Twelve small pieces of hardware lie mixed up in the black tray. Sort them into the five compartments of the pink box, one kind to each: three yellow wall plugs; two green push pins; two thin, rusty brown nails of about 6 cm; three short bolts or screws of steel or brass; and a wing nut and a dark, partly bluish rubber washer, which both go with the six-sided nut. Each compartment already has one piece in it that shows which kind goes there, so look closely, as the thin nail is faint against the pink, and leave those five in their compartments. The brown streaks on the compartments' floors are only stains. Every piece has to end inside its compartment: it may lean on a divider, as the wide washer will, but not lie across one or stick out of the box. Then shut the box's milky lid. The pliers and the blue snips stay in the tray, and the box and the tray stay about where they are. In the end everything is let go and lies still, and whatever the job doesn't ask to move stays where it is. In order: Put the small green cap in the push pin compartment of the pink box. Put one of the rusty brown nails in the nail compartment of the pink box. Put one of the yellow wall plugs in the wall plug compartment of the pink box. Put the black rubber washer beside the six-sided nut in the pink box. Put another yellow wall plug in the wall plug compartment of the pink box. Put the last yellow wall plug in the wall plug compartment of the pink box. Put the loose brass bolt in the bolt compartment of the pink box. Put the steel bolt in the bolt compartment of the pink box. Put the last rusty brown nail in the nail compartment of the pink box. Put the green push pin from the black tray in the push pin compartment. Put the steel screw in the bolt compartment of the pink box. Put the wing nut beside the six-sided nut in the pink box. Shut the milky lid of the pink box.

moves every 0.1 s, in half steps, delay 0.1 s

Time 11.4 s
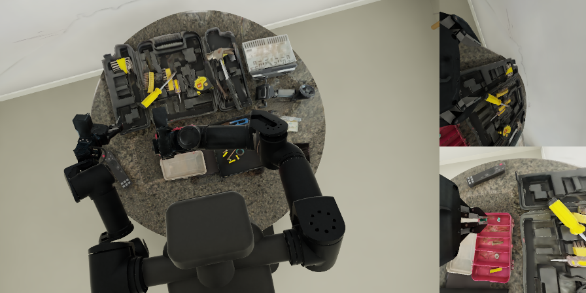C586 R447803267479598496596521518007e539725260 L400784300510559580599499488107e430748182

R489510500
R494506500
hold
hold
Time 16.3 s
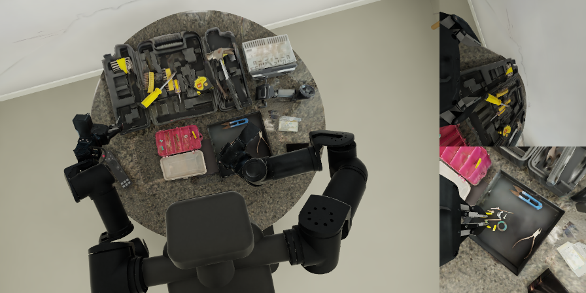C586 R512807259500600500577500436013e589725250 L400784300510559580599499488107e430748182

R509540514
R507546507
R503538500
R501528499
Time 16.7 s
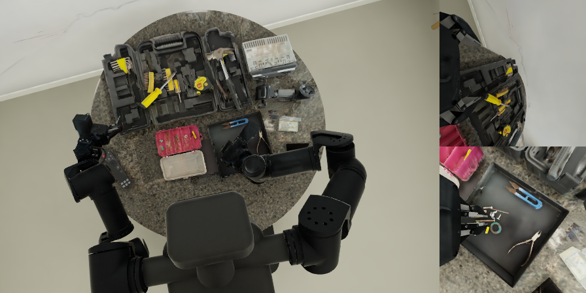C586 R514814261500600500577500436013e588725249 L400784300510559580599499488107e430748182

R500516497
R500510497
R499506499
R499506499
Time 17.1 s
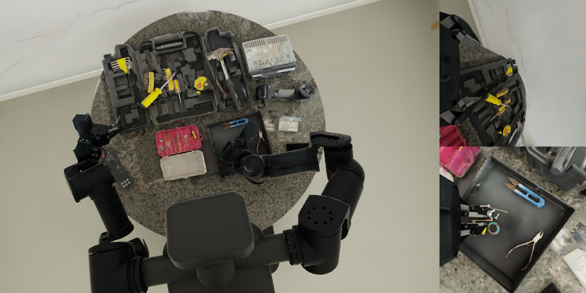C586 R514817261500600500577500436013e588726249 L400784300510559580599499488107e430748182

R499504499499500501486
R500504497499500501486
R503504500500500500494
R503502500
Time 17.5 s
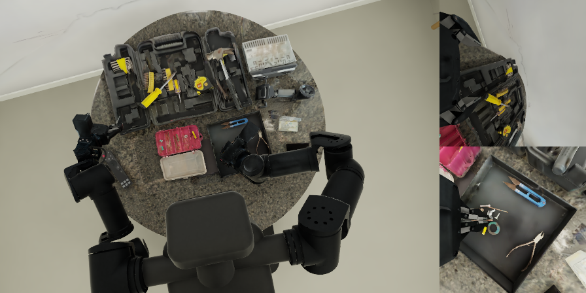C586 R513817261500600500577500436002e588727249 L400784300510559580599499488107e430748182

R500482500
R497462500
R479444502500488500498
R468438505500476500498
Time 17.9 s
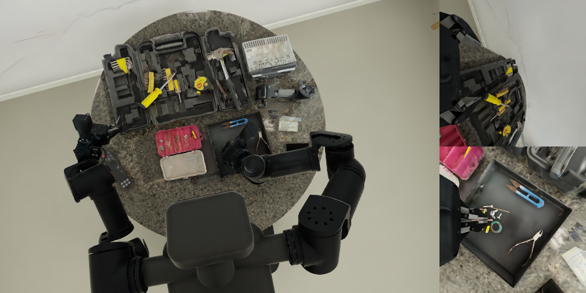C586 R513812260500600499578499437002e588725250 L400784300510559580599499488107e430748182

R454438509501470501498
R447444510501466501498
R442448509501464501498
R445448509501466501498
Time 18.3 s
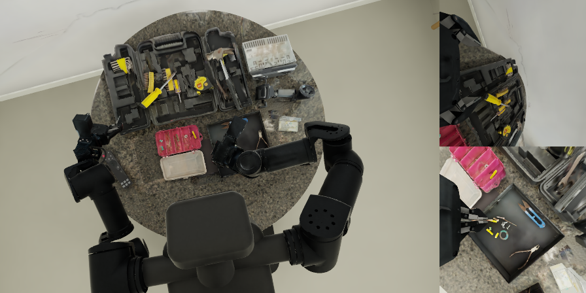C586 R504801261501600499590499456002e584722256 L400784300510559580599499488107e430748182

R466466507501480501498e476474535
R486486506501494501498e489482520
R499498504
hold
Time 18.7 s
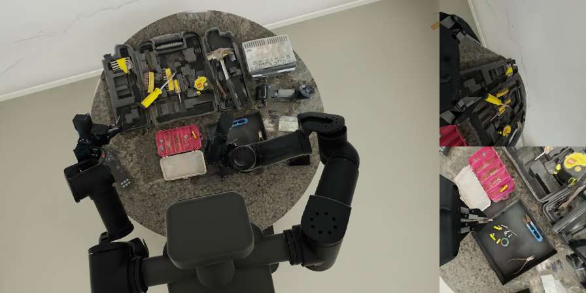C586 R499796262500600499594499466002e580718262 L400784300510559580599499488107e430748182

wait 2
R471500508500490503498
R444500516502480504498
R429498523503476506498
R426498526503476506498
